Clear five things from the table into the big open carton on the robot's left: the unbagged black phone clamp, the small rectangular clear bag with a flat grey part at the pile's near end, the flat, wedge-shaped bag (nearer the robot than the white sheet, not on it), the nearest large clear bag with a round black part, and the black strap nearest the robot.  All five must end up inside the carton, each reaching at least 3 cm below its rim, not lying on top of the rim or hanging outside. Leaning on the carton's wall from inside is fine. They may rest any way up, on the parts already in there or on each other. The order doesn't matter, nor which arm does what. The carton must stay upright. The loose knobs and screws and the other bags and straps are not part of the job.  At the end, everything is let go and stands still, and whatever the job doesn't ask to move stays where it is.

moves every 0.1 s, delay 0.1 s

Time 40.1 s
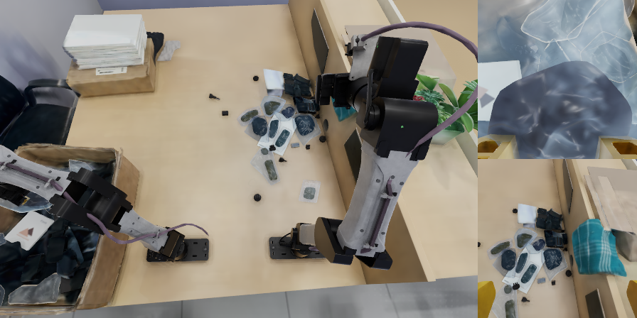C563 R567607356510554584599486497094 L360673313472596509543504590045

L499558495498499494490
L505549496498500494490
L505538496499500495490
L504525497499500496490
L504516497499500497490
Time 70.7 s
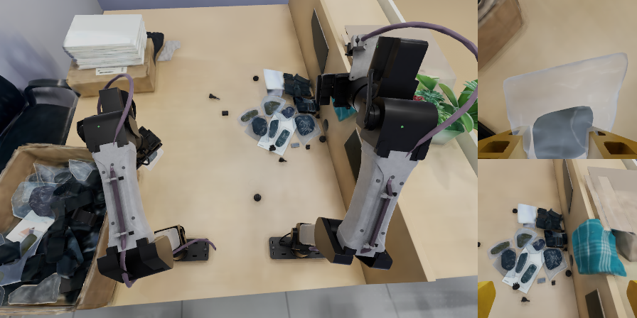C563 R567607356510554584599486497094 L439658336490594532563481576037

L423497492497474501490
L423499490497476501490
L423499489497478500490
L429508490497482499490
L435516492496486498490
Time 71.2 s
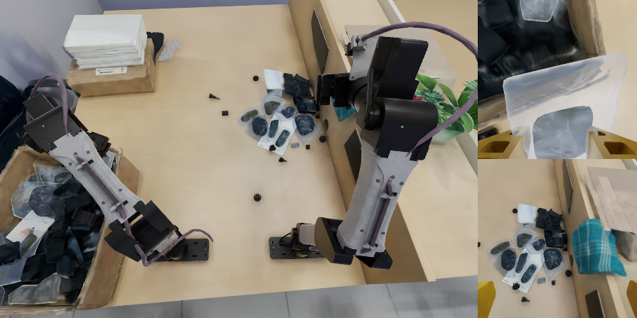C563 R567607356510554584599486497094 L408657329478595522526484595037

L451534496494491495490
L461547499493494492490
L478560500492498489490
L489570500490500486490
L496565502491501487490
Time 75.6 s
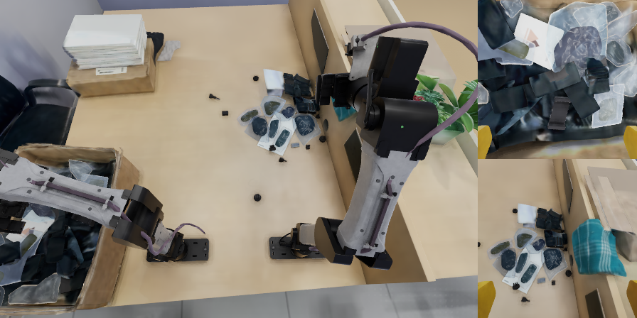C563 R567607356510554584599486497094 L382648297458590509508493599094

L506486498500500505500
L505488498500500504500
L504493498
L501498499
hold
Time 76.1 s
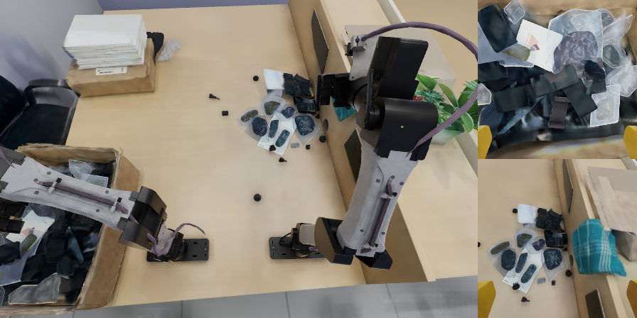C563 R567607356510554584599486497094 L383644297454588510509493599094

hold
hold
hold
hold
hold
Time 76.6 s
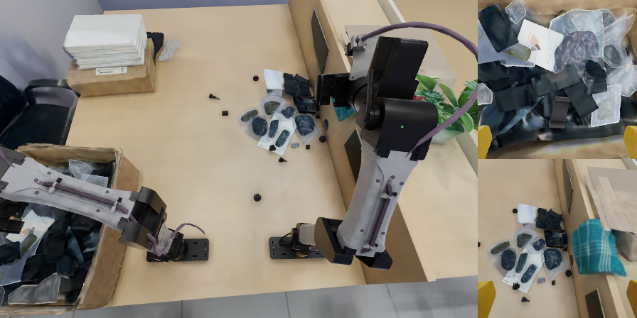C563 R567607356510554584599486497094 L383644297454588510508493599094

hold
hold
hold
hold
hold
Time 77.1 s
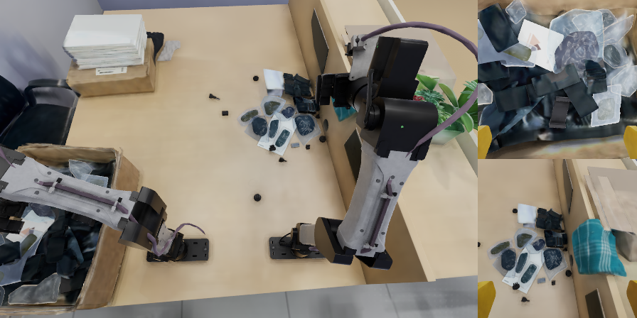C563 R567607356510554584599486497094 L384644297454588510508493599094

hold
hold
hold
hold
hold
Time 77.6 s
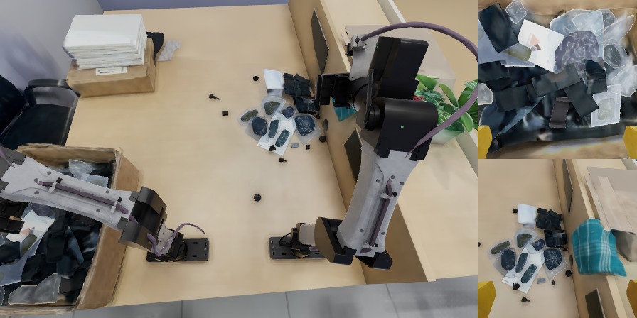C563 R567607356510554584599486497094 L383644297454588510508493599094

done
